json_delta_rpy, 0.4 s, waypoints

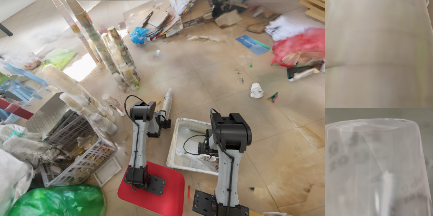R 270 -116 50, 15 2 -99, 10 -100 0, 87. L 421 241 24, 70 5 -72, 8 -100 0, 98. Camera 57 -28 948, 43 29 -86, 29 -94 -17

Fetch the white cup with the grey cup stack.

{"right": {"position": {"x": -0.9, "y": -0.9, "z": 3.2}, "rotation": {"roll": -0.2, "pitch": 0.3, "yaw": -0.2}}, "left": {"position": {"x": -5.4, "y": -0.8, "z": 25.5}, "rotation": {"roll": -0.2, "pitch": 1.7, "yaw": -0.1}}}
